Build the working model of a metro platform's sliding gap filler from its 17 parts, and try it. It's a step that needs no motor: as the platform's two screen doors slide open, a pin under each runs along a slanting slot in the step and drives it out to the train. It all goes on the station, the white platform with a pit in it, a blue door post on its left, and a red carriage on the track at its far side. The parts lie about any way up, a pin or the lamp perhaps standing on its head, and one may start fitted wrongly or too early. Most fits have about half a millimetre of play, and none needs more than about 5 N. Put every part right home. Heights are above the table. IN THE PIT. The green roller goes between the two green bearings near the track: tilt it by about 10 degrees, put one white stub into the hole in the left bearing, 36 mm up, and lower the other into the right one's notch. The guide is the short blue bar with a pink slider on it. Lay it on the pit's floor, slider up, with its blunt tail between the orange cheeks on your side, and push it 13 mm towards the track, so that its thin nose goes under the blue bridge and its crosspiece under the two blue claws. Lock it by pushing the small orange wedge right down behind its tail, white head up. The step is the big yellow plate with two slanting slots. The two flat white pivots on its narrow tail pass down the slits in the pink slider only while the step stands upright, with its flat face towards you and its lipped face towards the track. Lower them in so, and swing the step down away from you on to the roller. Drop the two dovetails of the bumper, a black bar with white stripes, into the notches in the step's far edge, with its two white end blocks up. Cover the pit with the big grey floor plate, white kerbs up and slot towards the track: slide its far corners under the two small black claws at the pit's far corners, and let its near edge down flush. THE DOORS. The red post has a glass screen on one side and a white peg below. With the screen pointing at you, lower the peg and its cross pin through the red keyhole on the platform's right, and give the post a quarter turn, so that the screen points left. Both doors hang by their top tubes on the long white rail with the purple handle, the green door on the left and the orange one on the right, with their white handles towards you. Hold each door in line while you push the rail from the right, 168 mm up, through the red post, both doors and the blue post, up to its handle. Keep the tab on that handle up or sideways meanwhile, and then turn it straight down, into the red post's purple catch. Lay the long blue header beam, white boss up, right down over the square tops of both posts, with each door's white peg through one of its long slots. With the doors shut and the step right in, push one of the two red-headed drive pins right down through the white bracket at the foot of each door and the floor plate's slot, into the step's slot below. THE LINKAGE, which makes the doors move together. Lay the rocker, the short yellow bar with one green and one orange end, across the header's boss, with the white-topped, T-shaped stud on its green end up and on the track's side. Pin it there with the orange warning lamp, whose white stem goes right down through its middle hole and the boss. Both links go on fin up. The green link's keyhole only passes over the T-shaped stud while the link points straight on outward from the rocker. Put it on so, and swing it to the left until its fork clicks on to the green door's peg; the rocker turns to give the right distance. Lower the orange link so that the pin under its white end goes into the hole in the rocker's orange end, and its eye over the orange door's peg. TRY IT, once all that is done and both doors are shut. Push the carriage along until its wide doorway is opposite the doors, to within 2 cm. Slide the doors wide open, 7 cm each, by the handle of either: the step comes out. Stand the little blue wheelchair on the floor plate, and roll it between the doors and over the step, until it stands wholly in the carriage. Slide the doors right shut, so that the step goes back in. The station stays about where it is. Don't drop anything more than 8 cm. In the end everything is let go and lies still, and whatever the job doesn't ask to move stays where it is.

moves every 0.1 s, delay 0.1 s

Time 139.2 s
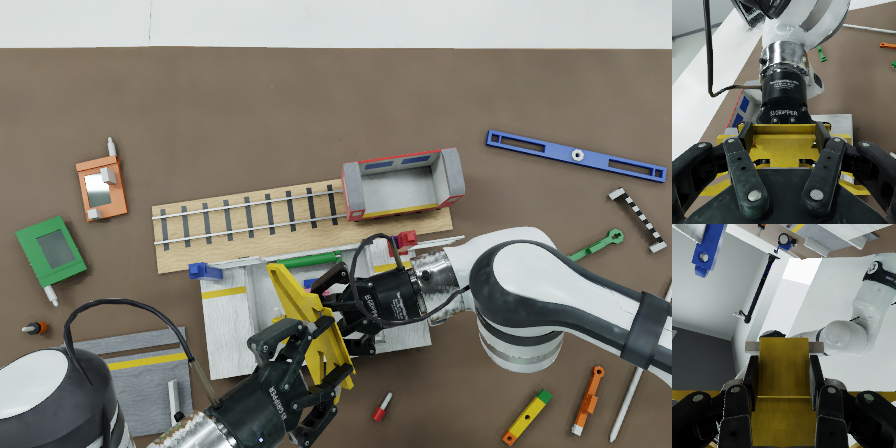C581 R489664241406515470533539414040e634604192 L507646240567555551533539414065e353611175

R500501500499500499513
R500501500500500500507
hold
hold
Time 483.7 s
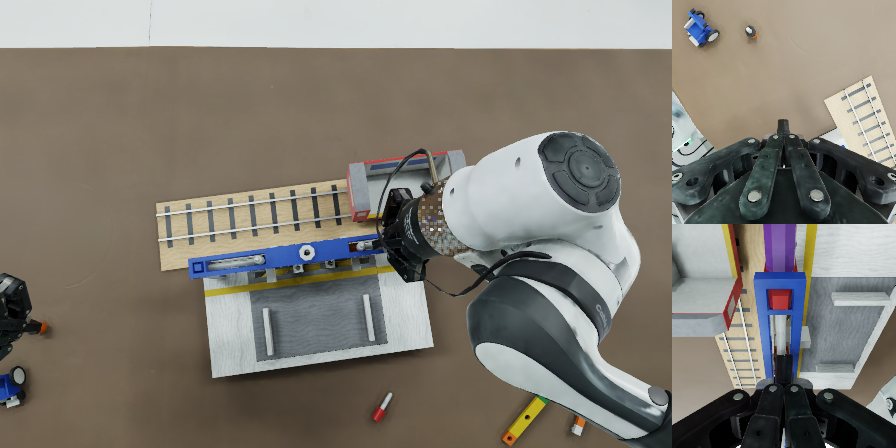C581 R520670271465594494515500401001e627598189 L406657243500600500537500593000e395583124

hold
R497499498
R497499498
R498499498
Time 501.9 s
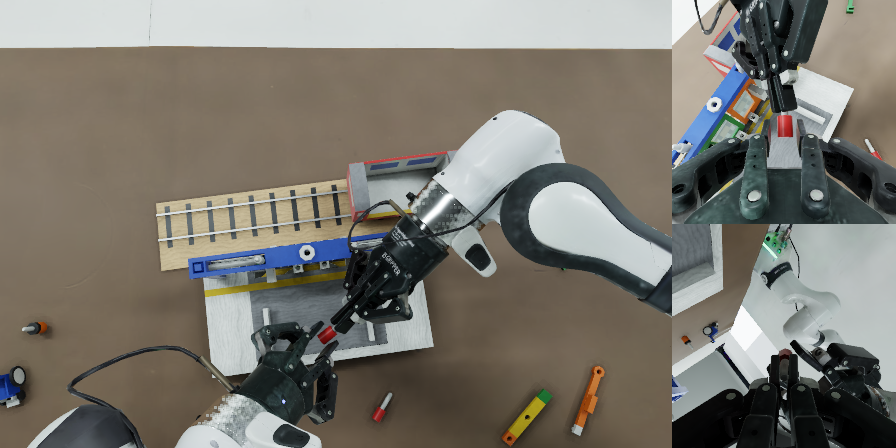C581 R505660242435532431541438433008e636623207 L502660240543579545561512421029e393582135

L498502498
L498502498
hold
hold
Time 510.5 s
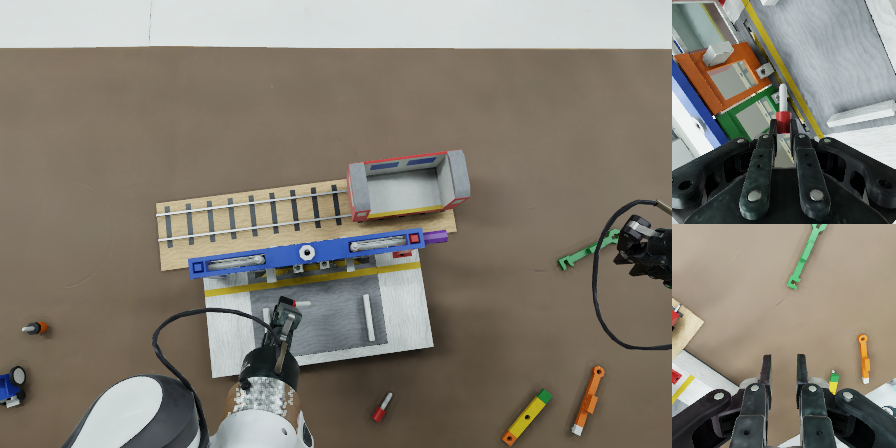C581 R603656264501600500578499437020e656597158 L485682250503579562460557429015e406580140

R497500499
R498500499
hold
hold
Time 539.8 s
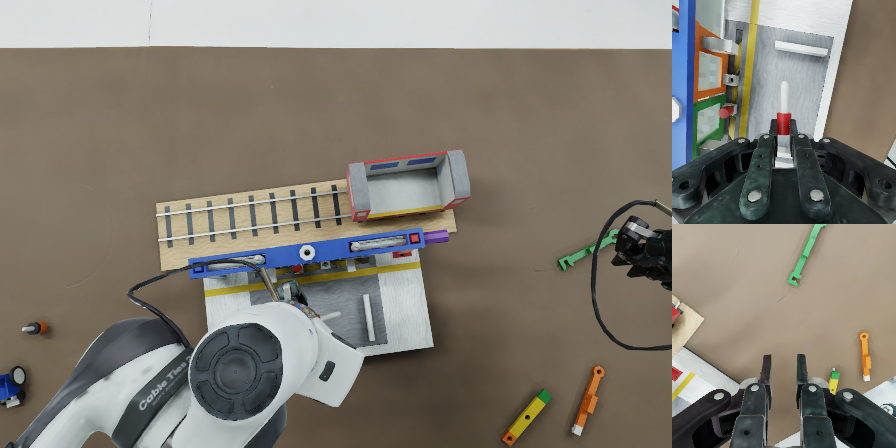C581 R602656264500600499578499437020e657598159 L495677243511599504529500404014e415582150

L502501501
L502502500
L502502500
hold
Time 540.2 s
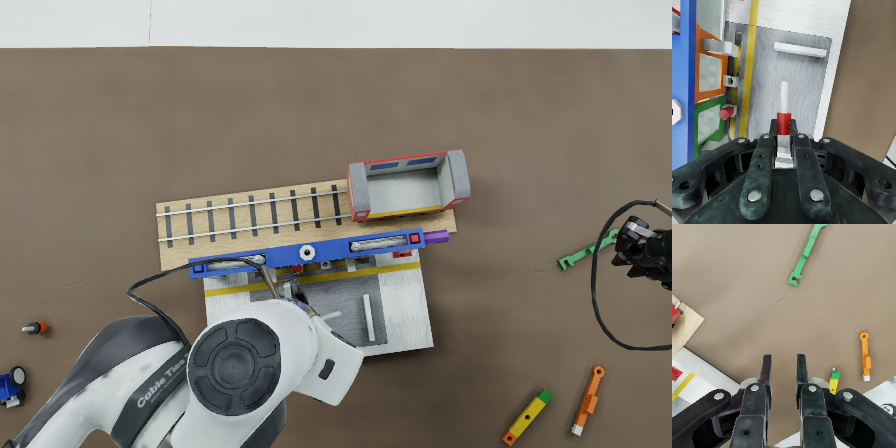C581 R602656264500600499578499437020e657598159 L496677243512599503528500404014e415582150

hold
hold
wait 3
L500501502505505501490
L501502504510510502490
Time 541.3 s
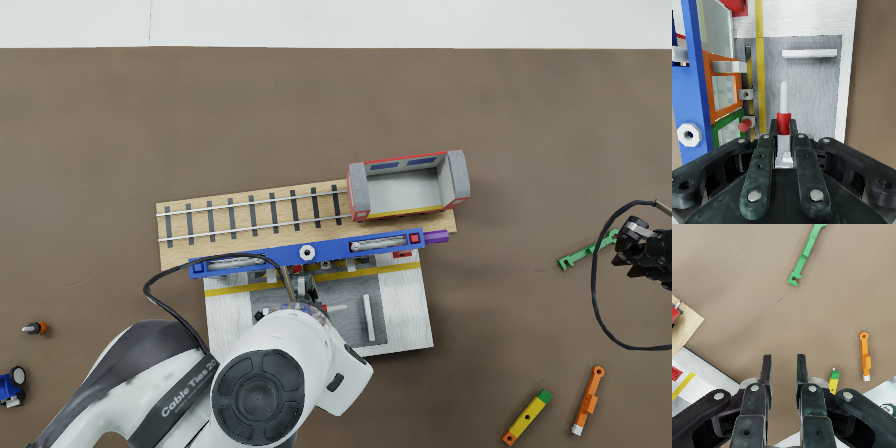C581 R602656264500600499578499437020e657598159 L498679249507598521505520402014e416582150

L497506506531535518490
L496504505530535520490
L496502505529533522490
L496501505528530522490
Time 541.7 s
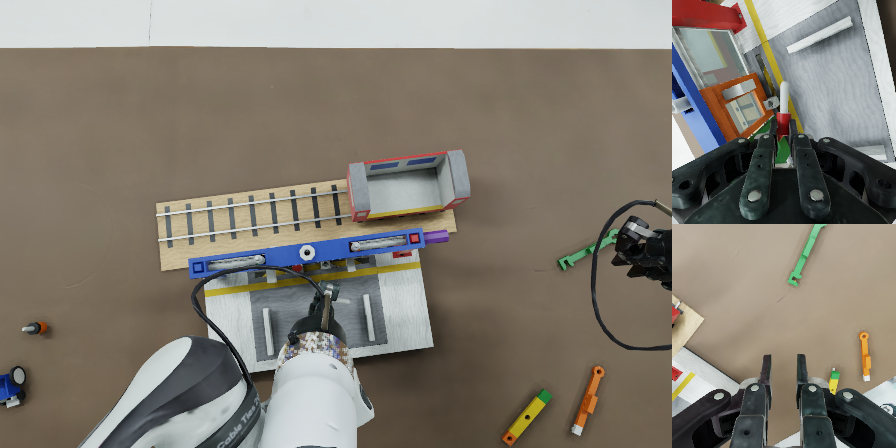C581 R602656264500600499578499437020e657598159 L499682254499588548465544418014e417582149

L497502506527528524490
L499503506526527526490
L501506507525526529490
L502508508525524531490
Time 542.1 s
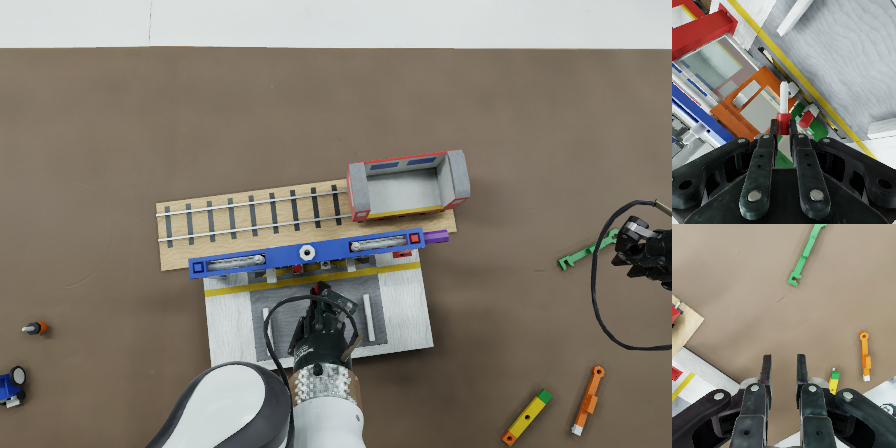C581 R602656264500600499578499437020e657598159 L499681257494573568435549442014e418582149

L503509510524522534490
L504510510524520535490
L506510509522517536490
L508509508521516535490
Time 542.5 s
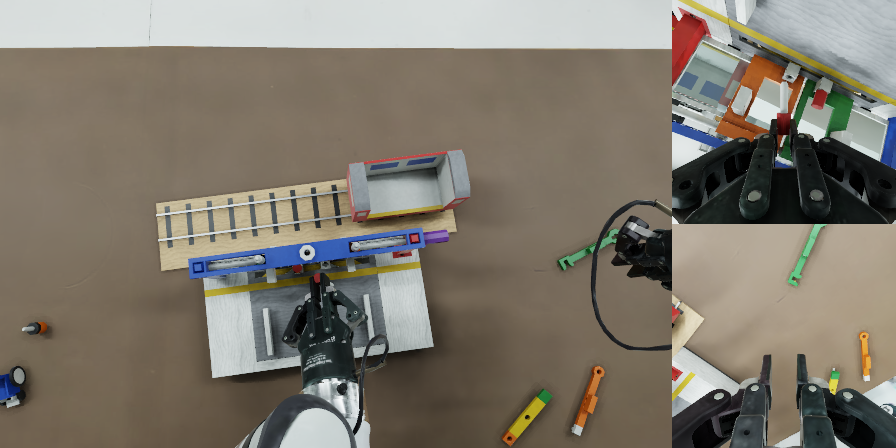C581 R602656264500600499578499437020e657598159 L498683261487547587409529471014e424584154

L509507508518513531490
L509505508515511527490
L507504512510508518490
L507503516506506511490
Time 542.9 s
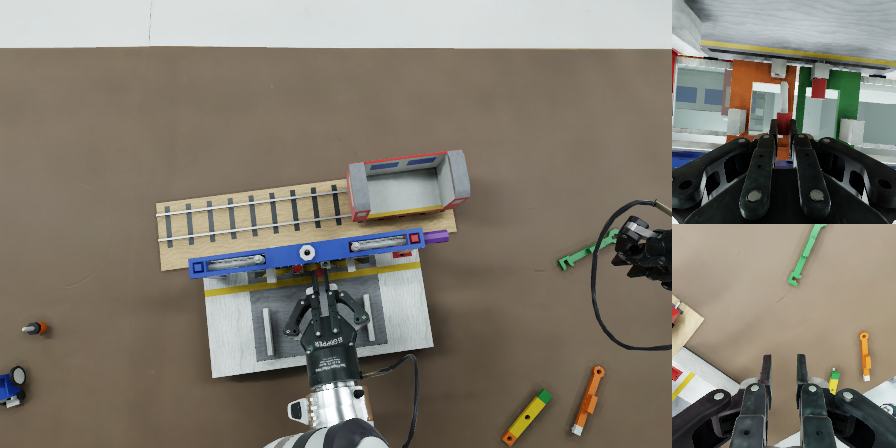C581 R602656264500600499578499437020e657598159 L499685264484528595402504482014e430587159

L507501514503505505490
L506500510502504503490
L505499506501504502490
L505499503501504502490
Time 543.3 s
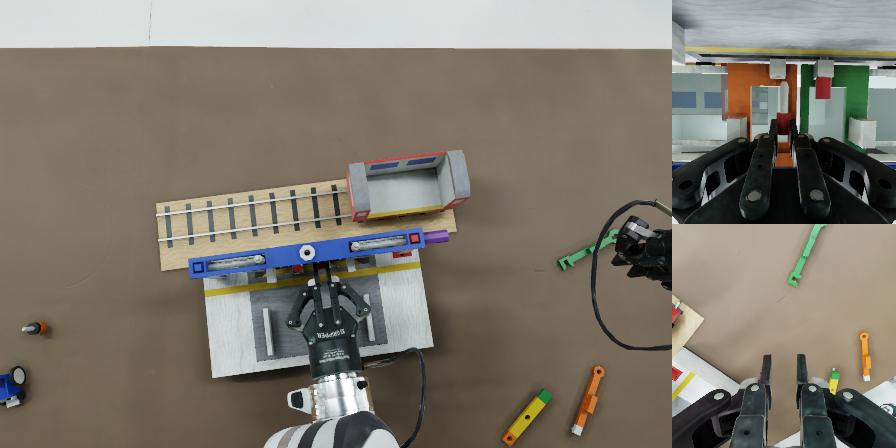C581 R602656264500600499578499437020e657598159 L499686266484526595402501483014e432588162

L505500502501504501490
L505500502501504501490
L503501501
L502502500
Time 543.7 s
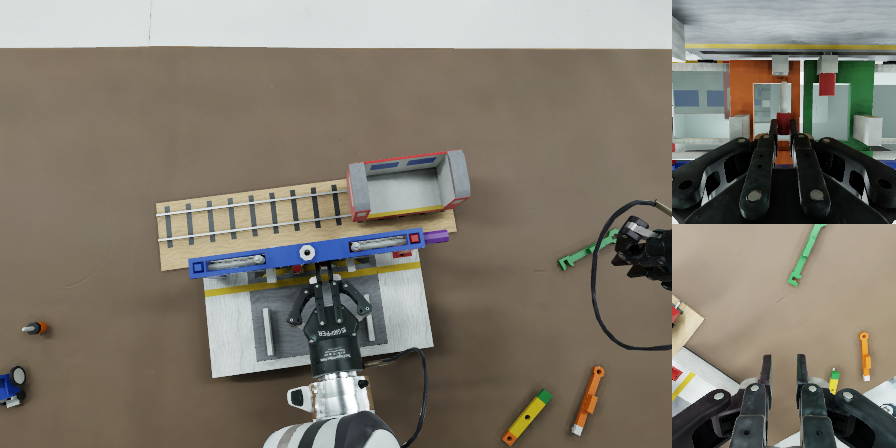C581 R602656264500600499578499437020e657598159 L500685267485524596401500485014e432588162

L502503499
L501502498
L500501498
hold
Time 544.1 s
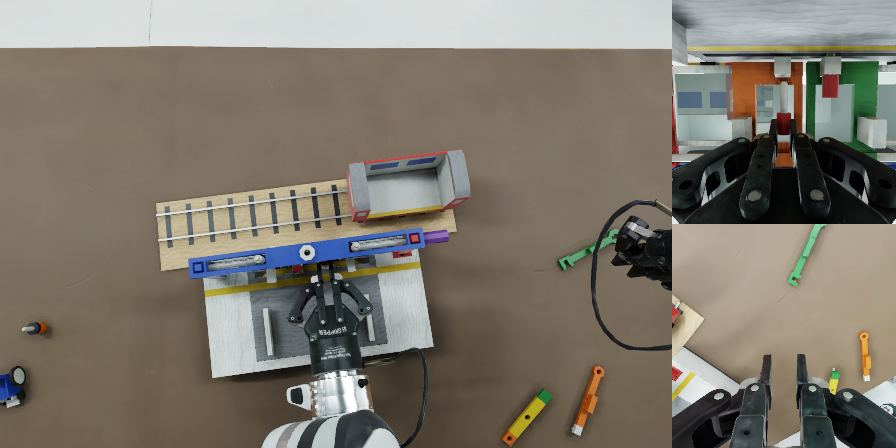C581 R602656264500600499578499437020e657598159 L501685267486525596401500486014e432588162

hold
hold
hold
hold
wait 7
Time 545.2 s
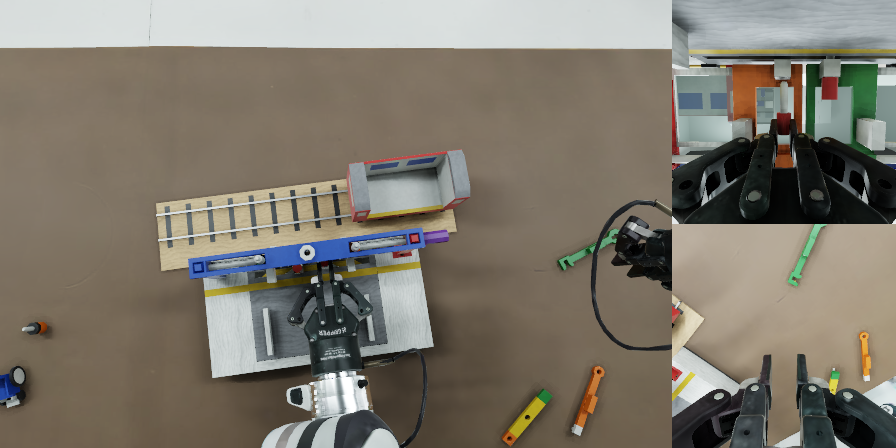C581 R602656264500600499578499437020e657598159 L501686267487525596401500486014e432588162

L500501500
L500504500
L500504500
L500503501
L500502501
L500502501
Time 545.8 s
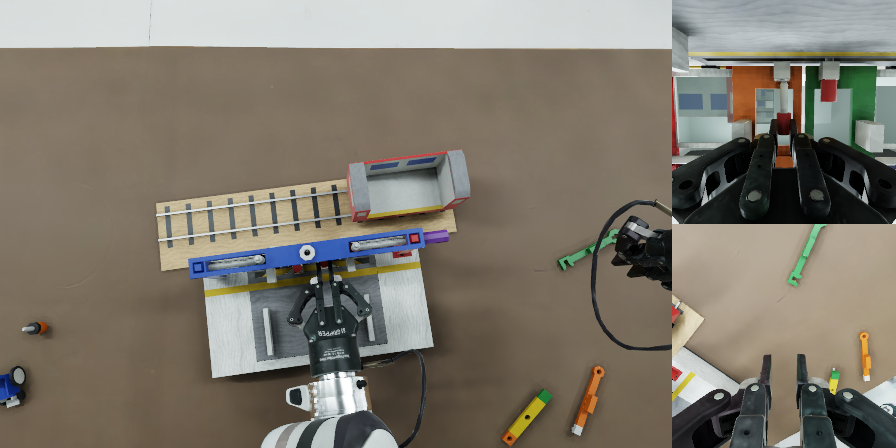C581 R602656264500600499578499437020e657598159 L500686267487525596401500487014e432588162

L500502501
L500502501
L501503501
L501504501
L501505501
L501506501
L501506502
L500507502
L500507502
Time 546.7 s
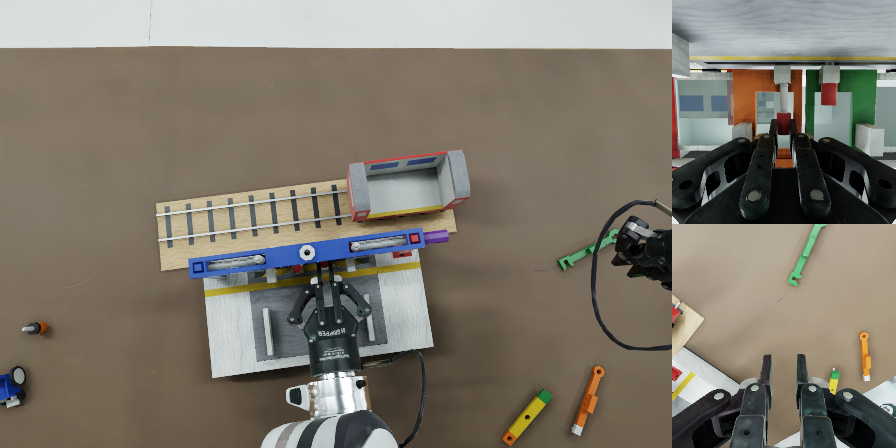C581 R602656264500600499578499437020e657598159 L500687267487525596401500487014e432588163

L500508502
L500507502
L500505502
L500503502
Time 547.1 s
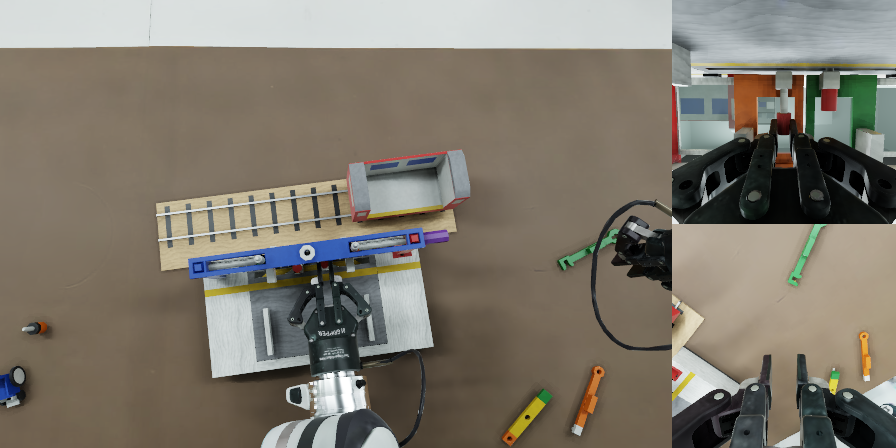C581 R602656264500600499578499437020e657598159 L501689267488526596401500487014e433589163

L500502502
L500501502
L501501502
L502500501
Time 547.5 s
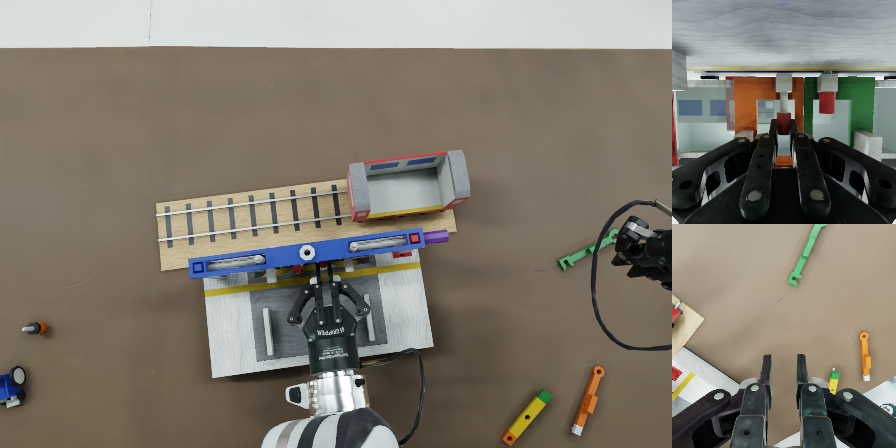C581 R602656264500600499578499437020e657598159 L500690267487525596401500486014e433589164

L502500501
L502500501
L502499501
L502499501
hold
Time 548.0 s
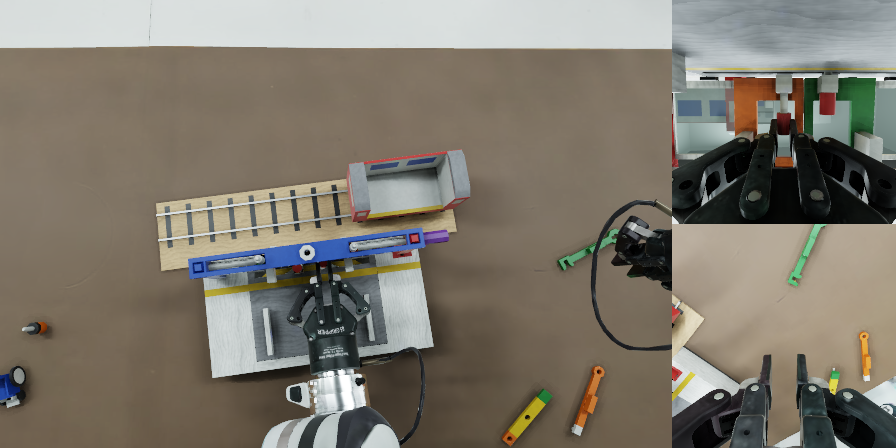C581 R602656264500600499578499437020e657598159 L500690267487525596401500486014e433589164

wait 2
L501501499498500500490
L500502499
L500503499496500500490
L500504499495500500490
L499505499494500500490
L498506499494500500490
L496505498494499500490
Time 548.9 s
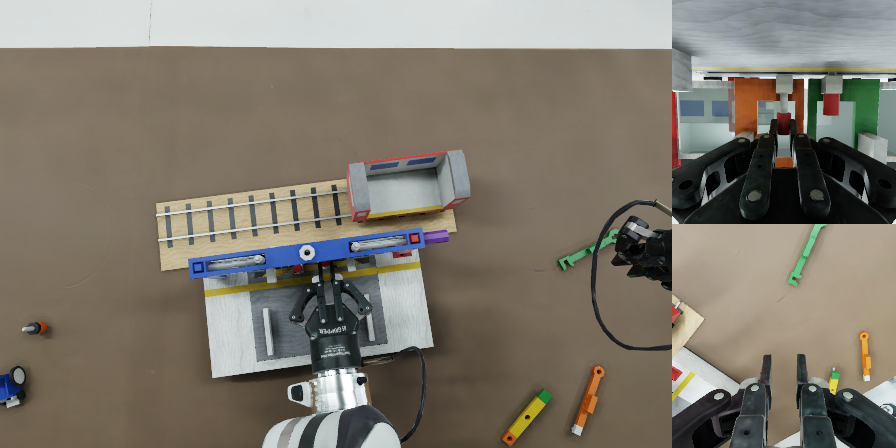C581 R602656264500600499578499437020e657598159 L501690268488526596401501487014e433589164

L496504498495499500490
L496505498496499501490
L496506498496499501490
L496508498496499501490
L496510498496499501490
L496512498496499501490
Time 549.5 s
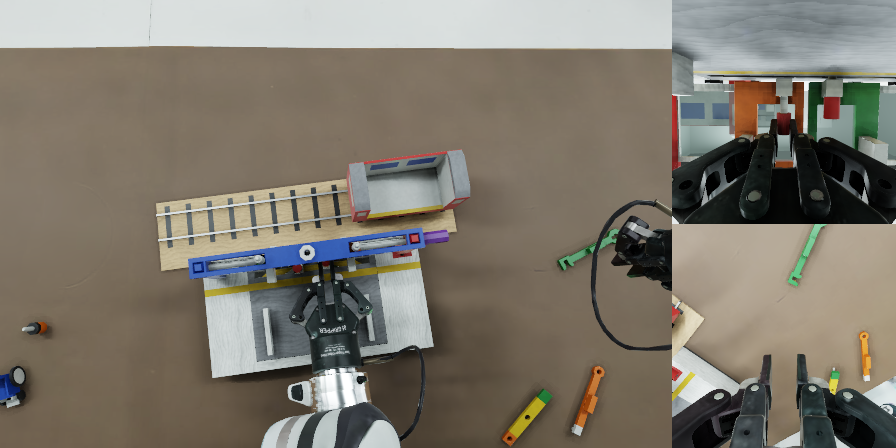C581 R602656264500600499578499437020e657598159 L501691267488527595401501487014e433589164

L496513499496499501490
L496515499496499501490
L496517499496499501490
L496517498496499501490
L496517498496499501490
L496517498496499501490
L496517498496499501490
L496517498496499501490
L496517497496500501490
L496517497496500501490
L496517497496500501490
L496517497496500501490
L496517497496500500490
L496517497496500500490
L496517497496500500490
L496517497496500500490
L497511498496500500490
L497505498497500500490
L498500499497500500490
L498496499497500499490
L498496499497500499490
L498496499497500499490
L496496498
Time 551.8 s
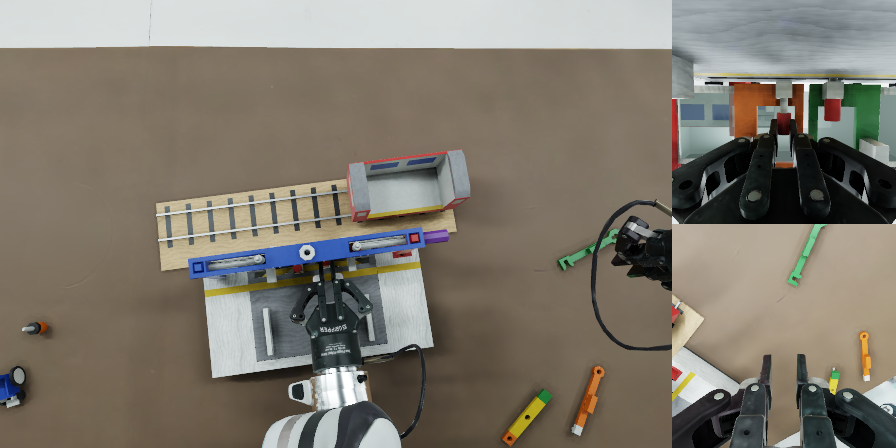C581 R602656264500600499578499437020e657598159 L501691268487527595401501487014e434590165

L495497497
L495497496
L494497496
L494497496
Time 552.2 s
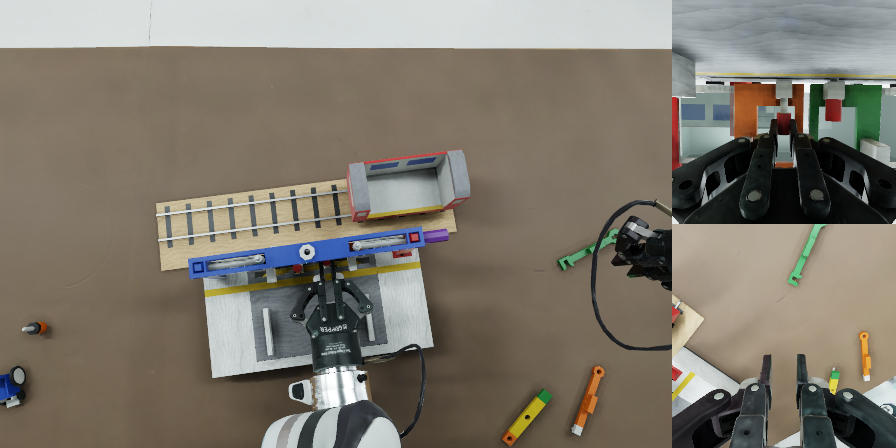C581 R602656264500600499578499437020e657598159 L501691268488528595401501487014e433589165

L494497496
L494497496
L494497496
L494497497
L495497497
L495497497
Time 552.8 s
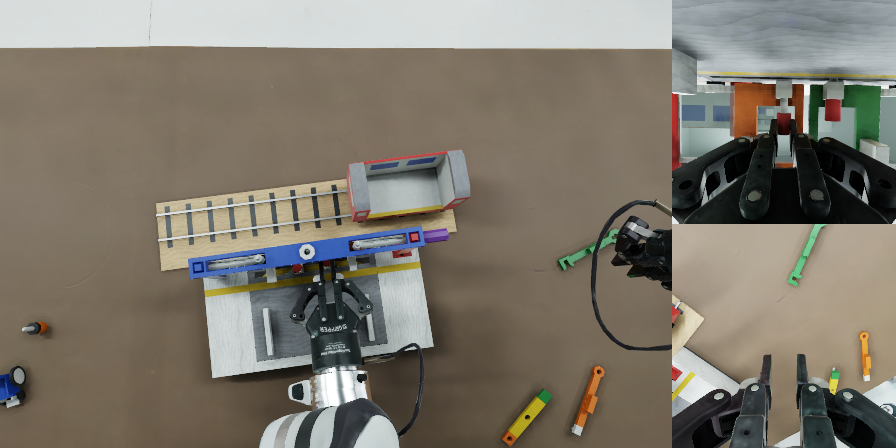C581 R602656264500600499578499437020e657598159 L501691268488530595401502487014e433589164

L495498497
L496498498
L498498499
L499498500
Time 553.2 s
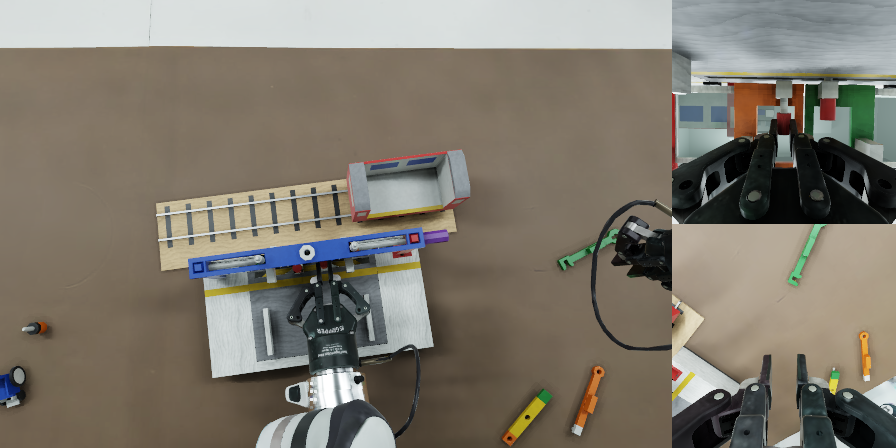C581 R602656264500600499578499437020e657598159 L500691267488531594401501487014e432589164

L501498500
L501498500
L501498500
L501498500
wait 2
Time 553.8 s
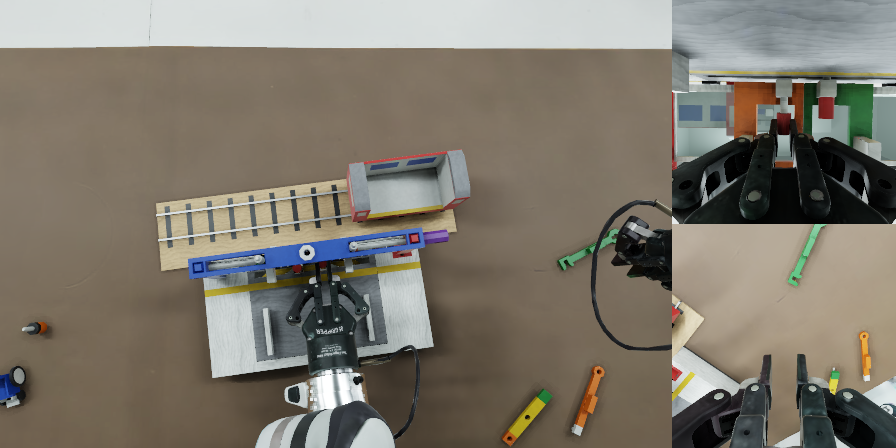C581 R602656264500600499578499437020e657598159 L500691267488530595401501487014e432588163

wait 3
L500502500
L500504500
L500507500
L500509500
L500511500
L500513500
L500516501
L500518501
L500518502
L500517502
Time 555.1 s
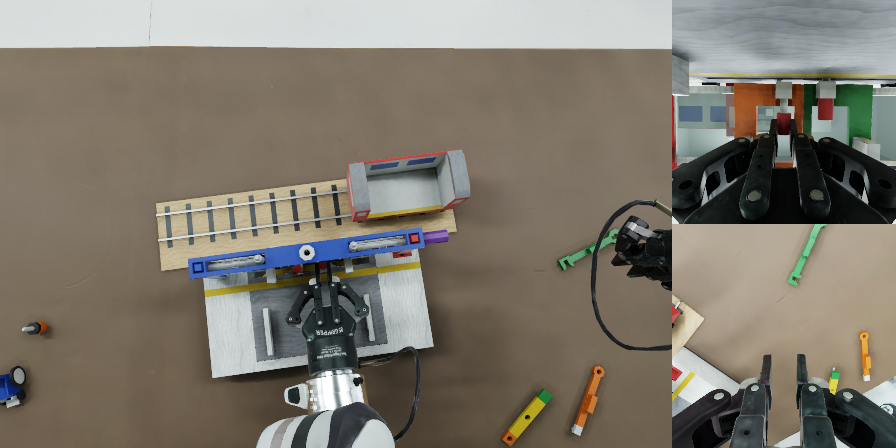C581 R602656264500600499578499437020e657598159 L500691266487530595401501487014e432589163

L500515502
L500513503
L500513503
L500513503
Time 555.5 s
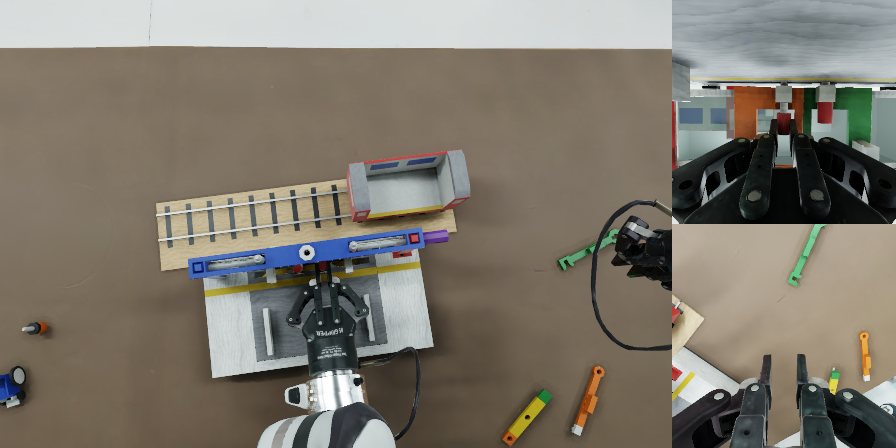C581 R602656264500600499578499437020e657598159 L500692266487529595401501487014e433589164

L500512502
L501510501
L501506501
L501502501
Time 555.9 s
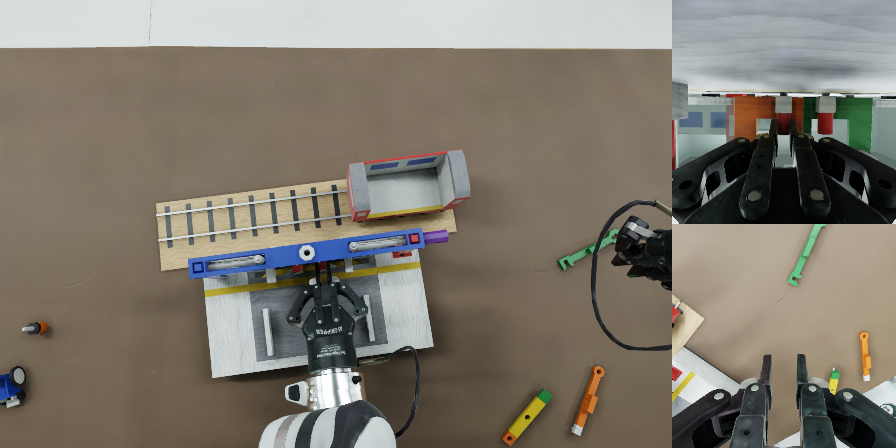C581 R602656264500600499578499437020e657598159 L500695267488529595401501487014e434590165

L500502501
L501502501
L501502501
L501502501
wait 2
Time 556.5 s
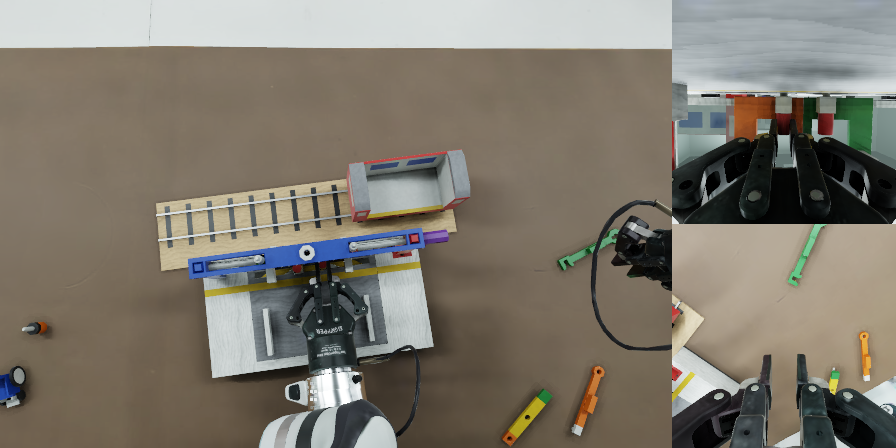C581 R602656264500600499578499437020e657598159 L500695267488529595401501487014e434590166

hold
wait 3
L499500499
L499499499500500500490
L499499499500500500514
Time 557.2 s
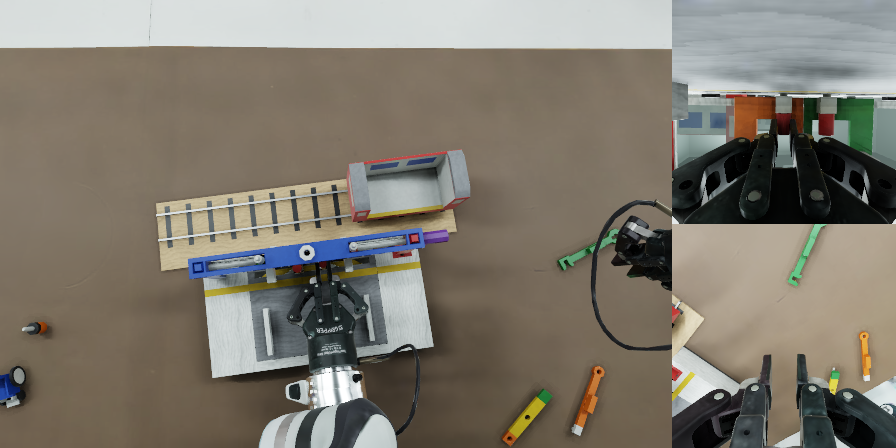C581 R602656264500600499578499437020e657598159 L500695267488529595401502487014e434590166

L499499499500500500509
L499499499500500500509
L499497500
L502491499
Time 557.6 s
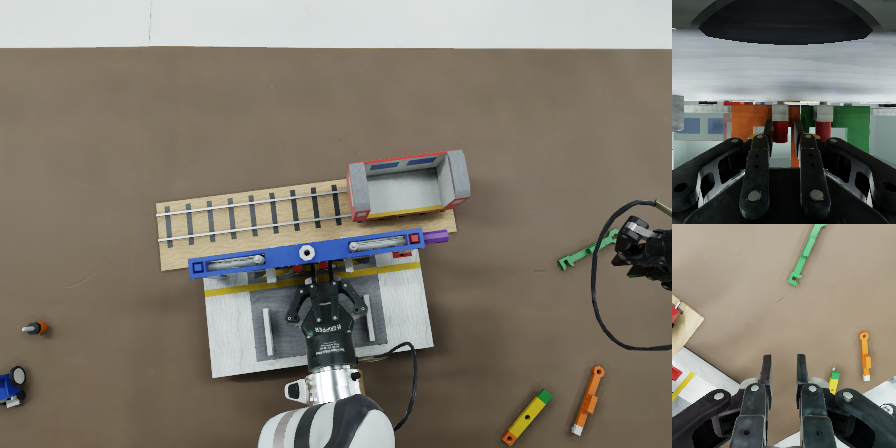C581 R602656264500600499578499437020e657598159 L499697267487531594401501486024e434590166

L502489499503501500500
L502489499503501500500
L502489499503501500500
L502489499503501500500
L502490499
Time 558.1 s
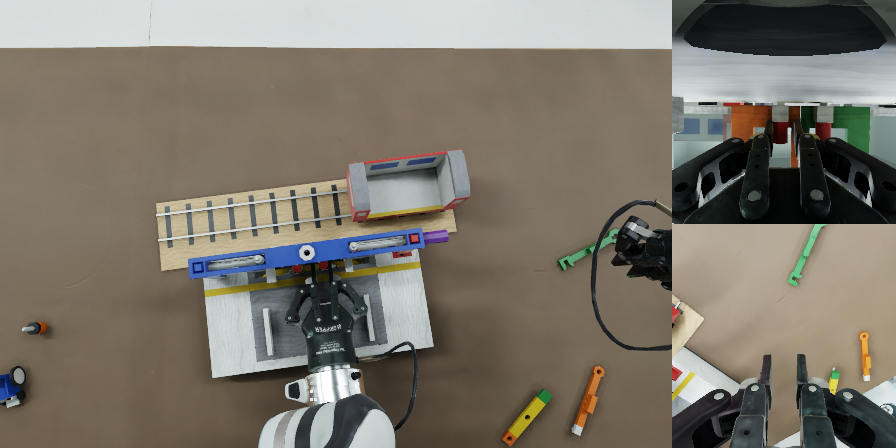C581 R602656264500600499578499437020e657598159 L499696267487530594401501486023e434590166

L501493499
L500496499
hold
hold
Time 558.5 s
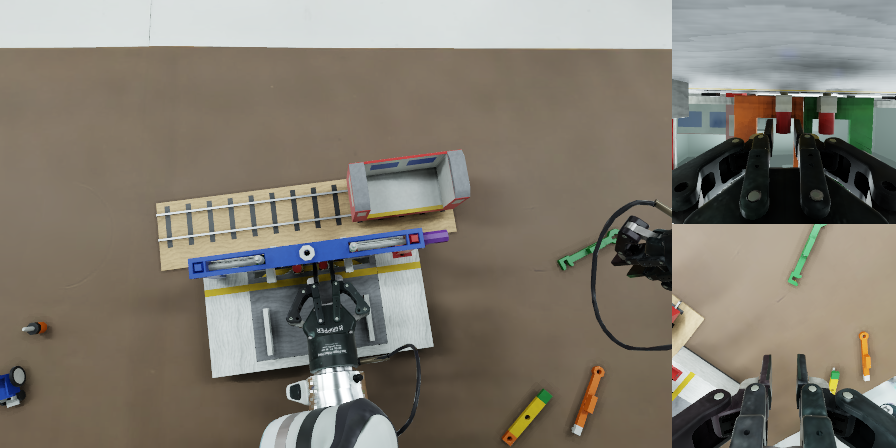C581 R602656264500600499578499437020e657598159 L500694267487529595401502486023e434590166

L498502499
L498502499
L498501499
L498501499
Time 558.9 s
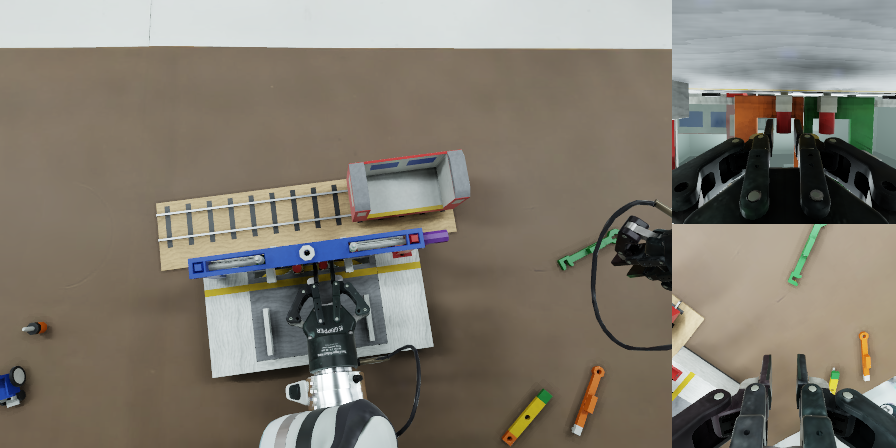C581 R602656264500600499578499437020e657598159 L500695267488529595401501487023e434590166

hold
hold
hold
hold
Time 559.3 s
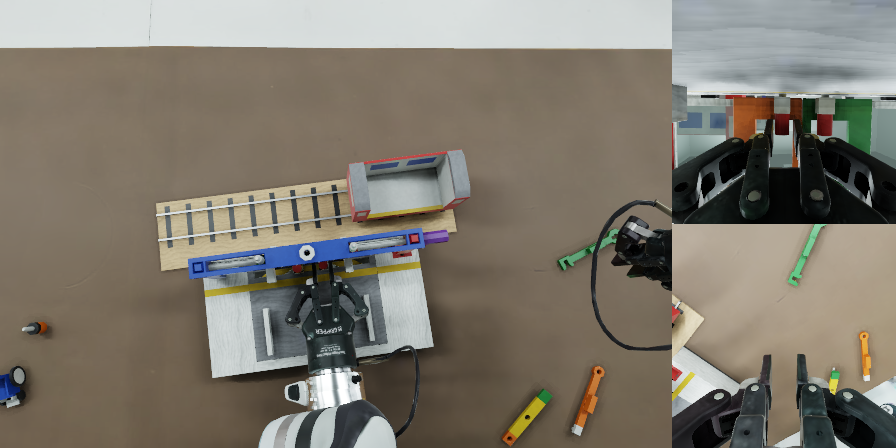C581 R602656264500600499578499437020e657598159 L499695267488529595401501487023e434590165

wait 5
R500508490499500502528 L501496491
R500517480497500503528 L502492481
R499533460494500506527 L499483470498499498500
R497545443491500509514 L494476461496498496500
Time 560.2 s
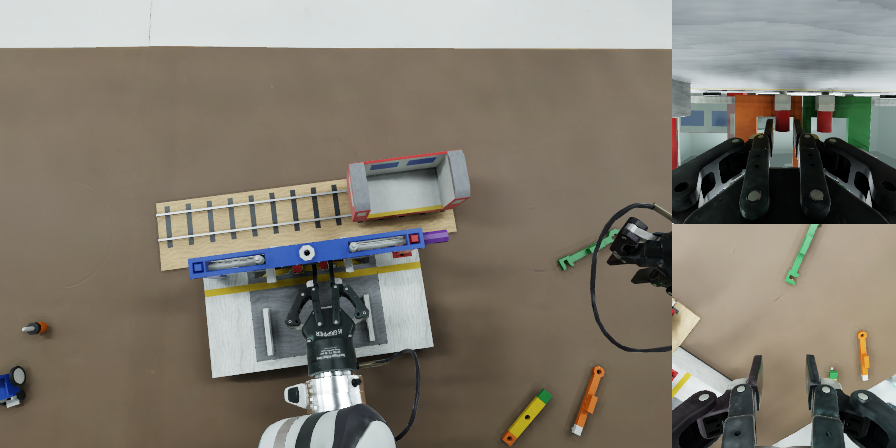C581 R603659262501600497578498437041e658598158 L500694265489529595401502488023e433589164

R495553431490501512500 L474473466490494487500
R493556426490502514500 L456472473485492480500
R491557424491502515500 L438472482480488473500
R489556424491502515500 L426471487477485469500
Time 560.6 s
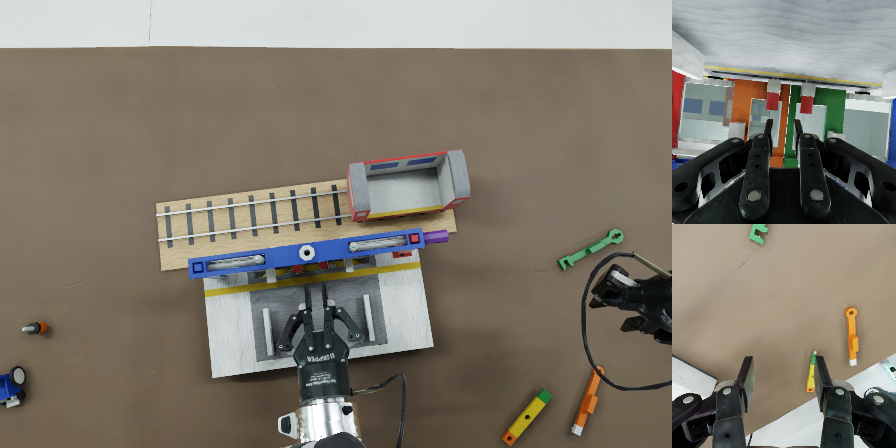C581 R605674244495599485578495438048e666603150 L495688256488538592402513482023e424584153

R488554425491502515500 L422471488476482468500
R488554426491503515500 L425470487476481469500
R486551438492503513500e523534460 L429471486477480471500
R485549449494503511500e517528468 L433471486477479471500
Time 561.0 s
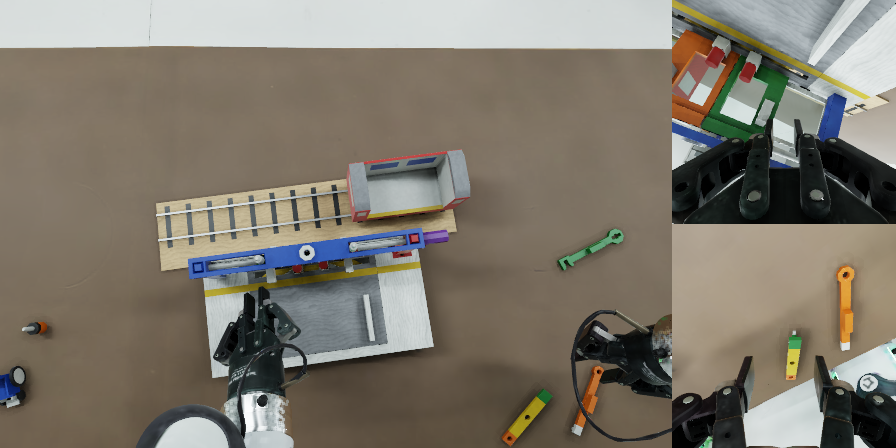C581 R604693221483595473578496438048e675613138 L469680253487566574419536454023e405581134

R485539466497502507500 L434472487478478473500
R487532479499501504500 L437473487478477474500
R492520491 L438473486477476476500
R497513498 L440474485476475478500
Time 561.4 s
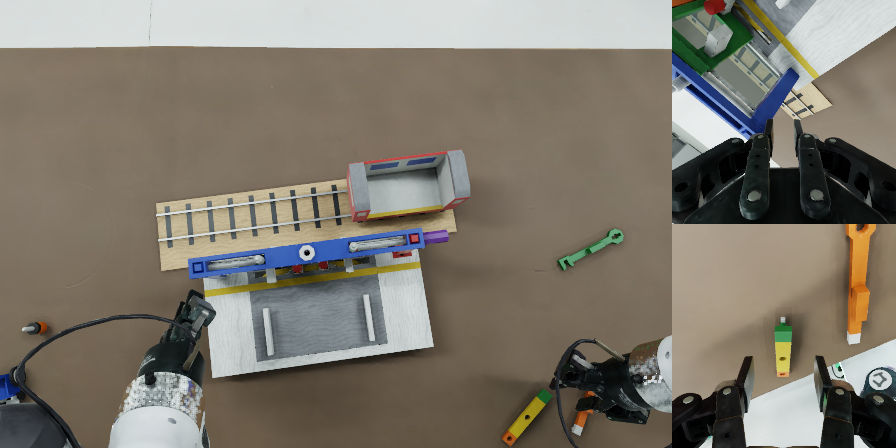C581 R600702212476592468578499437048e677617132 L446672251490583554446541426023e391584122

R501508501 L441472486475473480500
R502506502503501499500 L442468490475473482500
R502506502503501499500 L443466493475472485500
R502506502503501499500 L443466496475471486500
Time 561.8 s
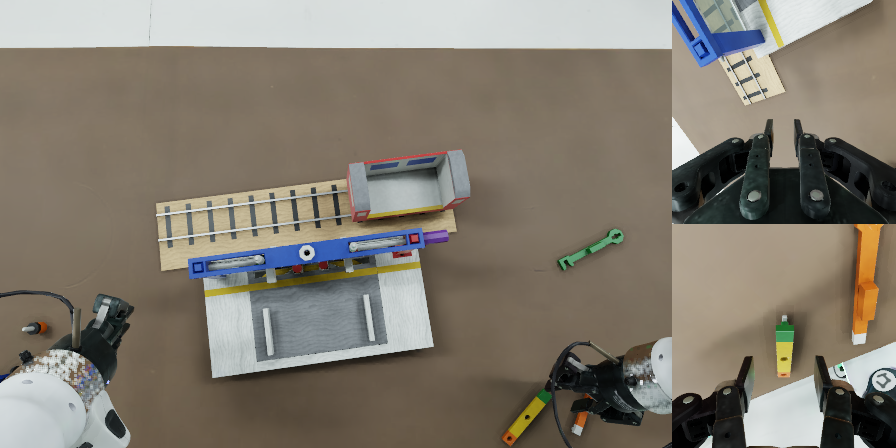C581 R600703212476592469578499437048e678617132 L425666245493596528479527406023e382587117

R501505501 L448469499477474489500
R501503500 L454473503479476492500
L468480507484481495500
L480485511487486496500
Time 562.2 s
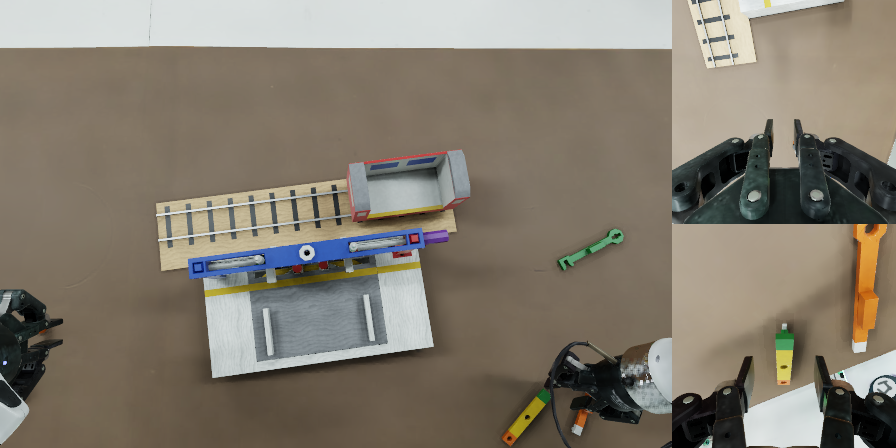C581 R600704212477593471577499437048e678618132 L408659240498600507506508400023e381587118

L493491513491491498500
L501494513494495498500
L505495512496498498500
L507495510497499498500
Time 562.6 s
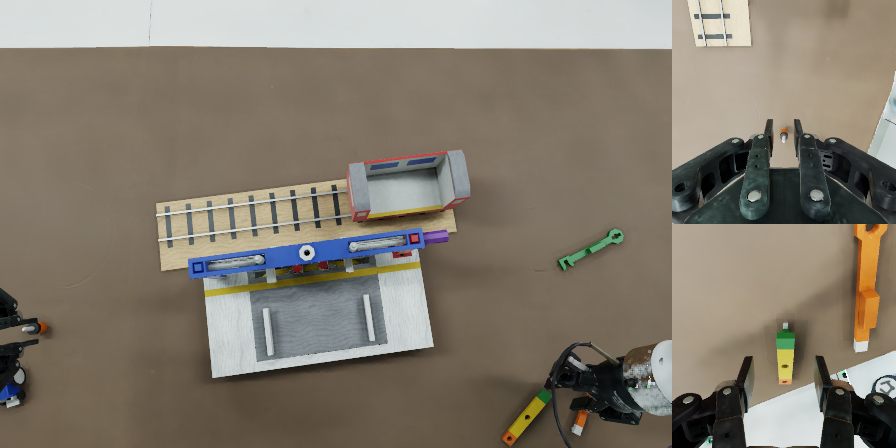C581 R600704212476593472577501436048e679619131 L404658241498600501513502401023e384586121

L506494509498499498500
L506494509
L505495509
L503497507
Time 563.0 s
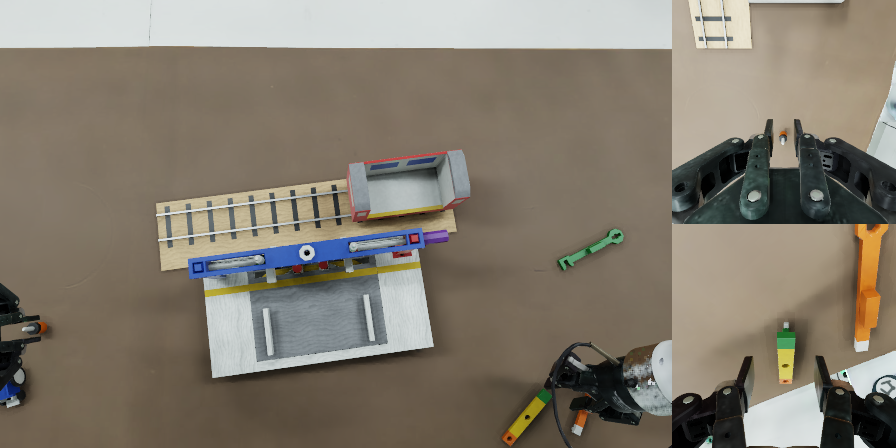C581 R600704212476593472577501436048e679619131 L406657242500600500515500401023e385585123

L501499504
hold
hold
L500499498
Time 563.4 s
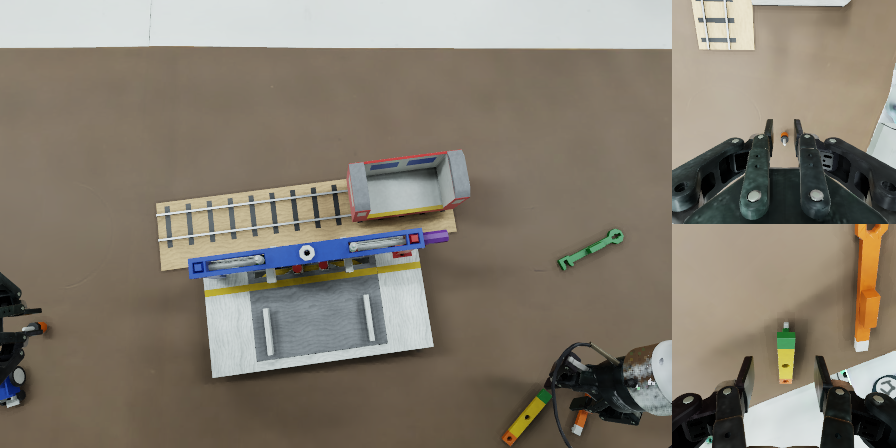C581 R600704212476593472577501436048e679619131 L406657244499600499515499401023e387584125

L500499498
L500499498
L500499498
L501499498
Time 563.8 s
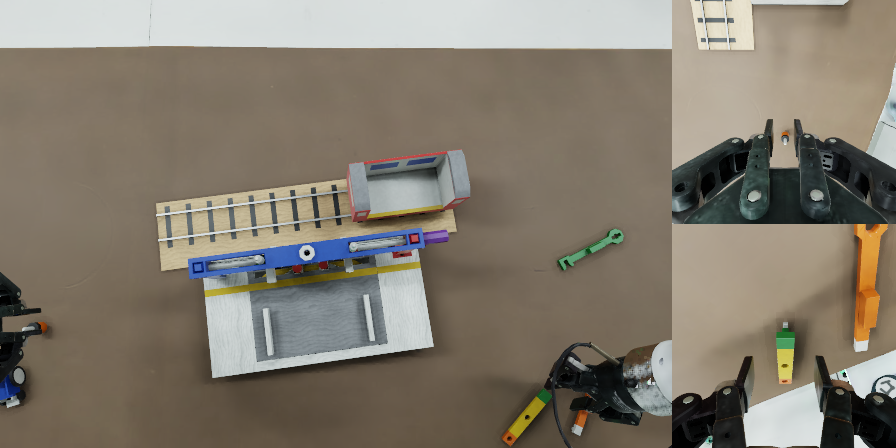C581 R600704212476593471577500436048e679620131 L406656244499600499514499401023e387584125

L501499498
L501499498
L501499498
R497511497 L501499498
R494523493 L500499498
R492530491 L500500498
R489532491 L500501498
R490526494 L501502498
R492520497 L501502498
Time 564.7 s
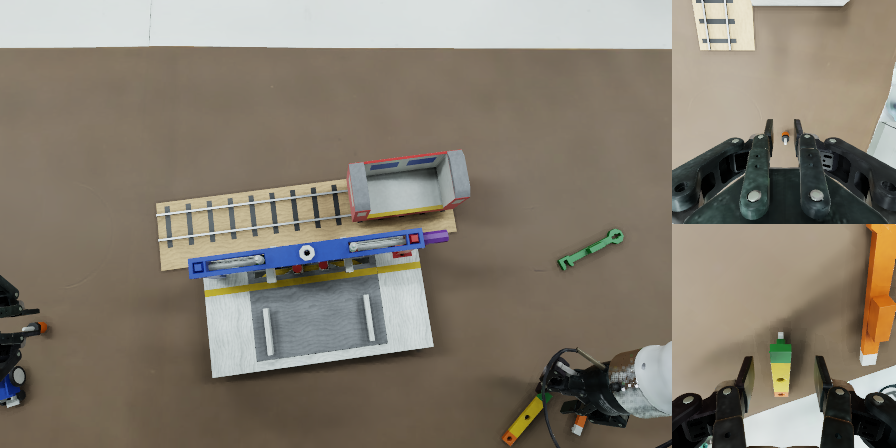C581 R598713208476592470577500437048e679621132 L406656244500600500514500401023e387584125

R496513500 L501503498
R498508502 L501502499
R500505503 L501502499
R500504503
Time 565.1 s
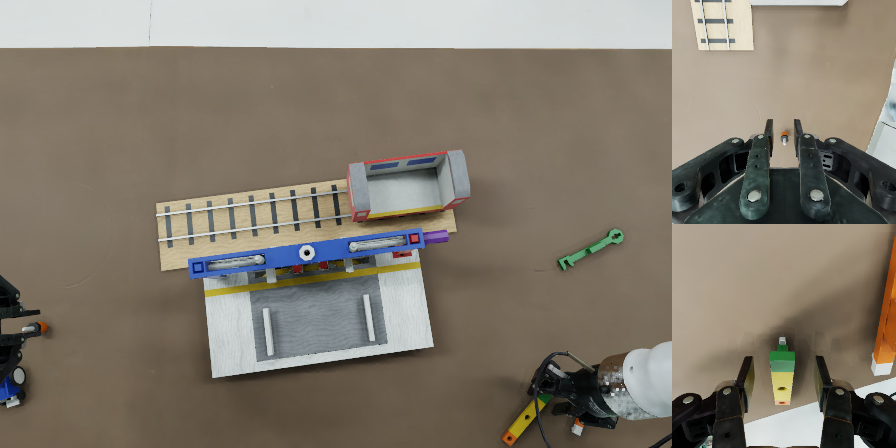C581 R597715207475592470578501437048e680621132 L406656243500600499514499401023e387584125

R501504503
R501504503
R501504503
R501504502
